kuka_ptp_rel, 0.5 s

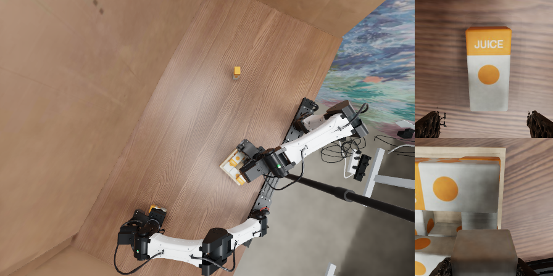R joints 59 97 82 -72 -1 77, 170 27 150, 4 8 -100, -30 -95 -8, 35. L joints 25 135 122 -72 0 19, 436 457 80, 7 3 -100, 10 -99 -2, 61. Camera 366 72 964, 3 -6 -100, -90 -44 0

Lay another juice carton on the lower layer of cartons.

R: PTP_REL {A1 -0.11, A2 0.08, A3 0.05, A4 0.02, A5 -0.30, A6 0.03}
R: GRIP(28.6)
L: PTP_REL {A1 0.01, A2 -0.13, A3 -0.59, A4 0.40, A5 0.26, A6 -0.05}
L: GRIP(61.5)
